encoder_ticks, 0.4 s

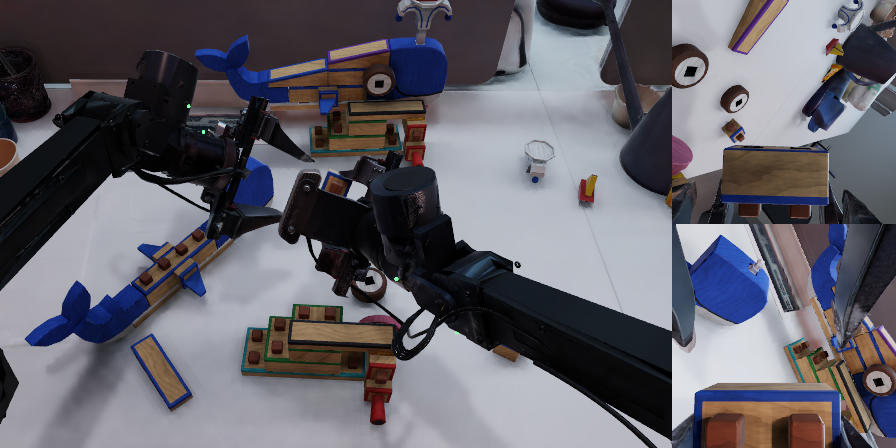R joints 34 107 75 9 6 -53, 475 -1 187, 80 45 -41, 57 -35 74, 63. L joints -14 124 117 -46 46 -72, 488 53 200, 20 -81 -55, 59 -35 73, 72. Camera 6 2 707, 64 0 -77, 1 -100 1
2433,3260,2897,2153,2111,1446,63,1892,3461,3383,1520,2576,1230,72

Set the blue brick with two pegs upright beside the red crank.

2427,3207,2869,2102,2089,1453,50,1940,3398,3368,1389,2537,1405,72
